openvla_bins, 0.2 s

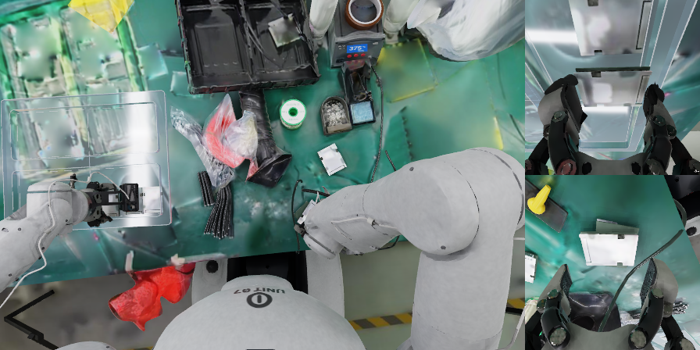R 136 111 918, 2 3 100, -56 83 -1, 88. L -417 76 932, 2 3 100, 6 100 -3, 71. Camera 977, -2 -3 -100

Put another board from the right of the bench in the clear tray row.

128 128 128 128 128 128 189 127 128 129 128 128 128 65
